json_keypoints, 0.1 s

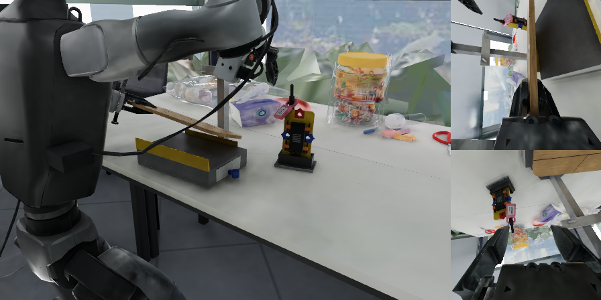R 328 -178 211, 59 16 -79, -4 98 17, 66. L 236 60 118, 72 -61 -33, -37 6 -93, 7. Camera -289 -607 359, 71 59 -38, 64 -77 0
{"right": {"points": [257.1, -197.7, 306.1, 329.3, -220.5, 203.5, 325.8, -135.6, 218.4]}, "left": {"points": [150.0, 133.0, 157.7, 231.4, 60.5, 105.6, 241.5, 58.9, 130.9]}}

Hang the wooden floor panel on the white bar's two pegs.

{"right": {"points": [248.8, -203.1, 323.5, 324.4, -208.0, 218.1, 303.5, -115.0, 245.4]}, "left": {"points": [170.3, 126.8, 193.9, 243.2, 50.8, 135.5, 253.9, 50.7, 152.4]}}
